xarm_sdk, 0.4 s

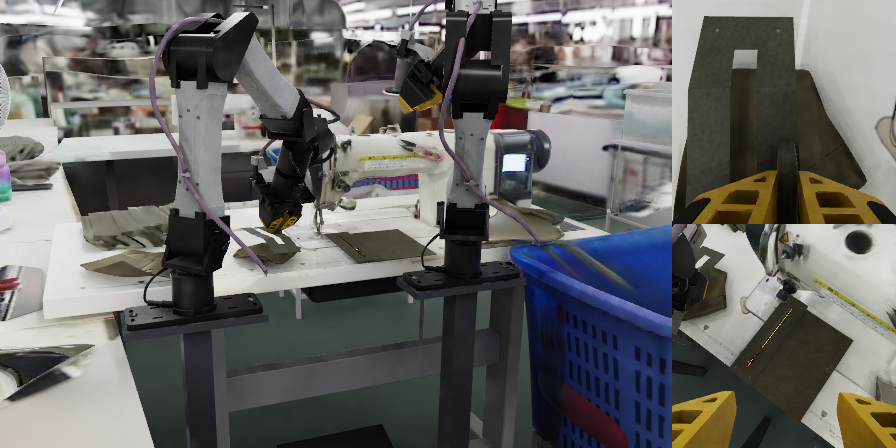R 202 -228 295, 54 38 -75, 57 -82 0, 50. L 268 31 66, 45 13 -88, 21 -98 -3, 9. Camera -964 352 418, 91 -33 -27, -34 -94 0
right.set_servo_cartesian([202.4, -228.5, 294.9, -179.7, -41.3, 34.6])
right.set_gripper_position(452)
left.set_servo_cartesian([268.4, 30.6, 65.8, -177.9, -27.7, 11.3])
left.set_gripper_position(77)

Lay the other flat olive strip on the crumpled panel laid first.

right.set_servo_cartesian([202.5, -228.4, 294.7, -179.7, -41.3, 34.7])
right.set_gripper_position(455)
left.set_servo_cartesian([270.8, 31.7, 55.0, -178.9, -30.9, 13.6])
left.set_gripper_position(0)
